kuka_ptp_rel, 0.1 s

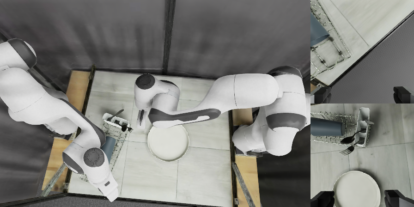R joints -4 10 -6 -112 8 123 41, 28 56 298, -10 3 -99, 99 -9 -10, 60. L joints -49 -15 31 -150 -18 146 -29, -314 216 255, -34 7 -94, -64 -75 18, 76. Camera -266 -5 1234, 34 2 -94, 9 -100 2

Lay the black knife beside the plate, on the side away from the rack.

R: PTP_REL {A1 -0.35, A2 2.24, A3 0.04, A4 2.72, A5 0.18, A6 -0.62, A7 0.24}
R: GRIP(50.5)
L: PTP_REL {A1 -0.15, A2 -1.60, A3 -1.20, A4 -1.40, A5 -0.41, A6 1.42, A7 -2.38}
L: GRIP(76.9)
